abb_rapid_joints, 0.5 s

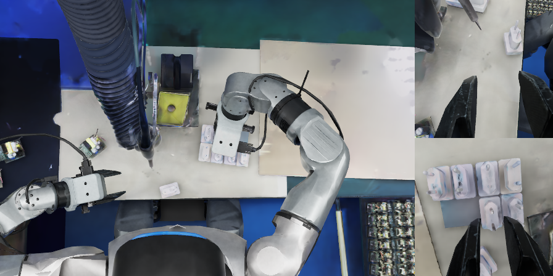R joints -81 -45 91 23 8 -43 73, 235 -102 68, -32 8 -94, 25 97 -1, 19. L joints -3 104 -58 -26 -38 -31 -23, 128 123 82, 16 -80 -57, -98 -20 1, 34. Camera 142 -4 857, 10 -8 -99, -1 -100 8
T_ROB_R: MoveAbsJ [-80.9,-45.2,91.0,22.6,7.9,-43.2,72.9], vmax, fine, tool0;
T_ROB_R: g_MoveTo 19.2;
T_ROB_L: MoveAbsJ [-3.3,104.0,-58.3,-25.7,-38.4,-31.0,-23.0], vmax, fine, tool0;
T_ROB_L: g_MoveTo 33.6;

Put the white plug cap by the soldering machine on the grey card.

T_ROB_R: MoveAbsJ [-82.7,-50.4,91.6,-3.9,11.7,-13.4,67.9], vmax, fine, tool0;
T_ROB_L: MoveAbsJ [-3.6,110.2,-58.0,-12.5,-51.1,-42.5,-37.0], vmax, fine, tool0;
T_ROB_L: g_MoveTo 33.8;
